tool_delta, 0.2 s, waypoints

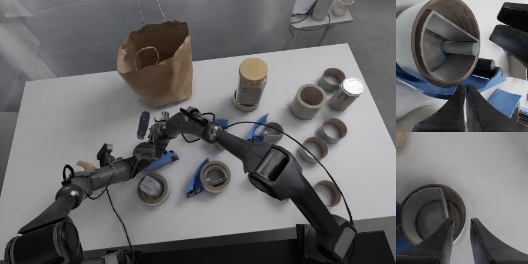R -206 789 335, -63 77 7, 13 1 99, 17. L -223 801 256, 59 67 46, 63 -73 26, 0. Camera 871, -5 91 42, 100 6 0

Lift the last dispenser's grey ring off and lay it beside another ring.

R500501517499501500499 L494487503505498499500
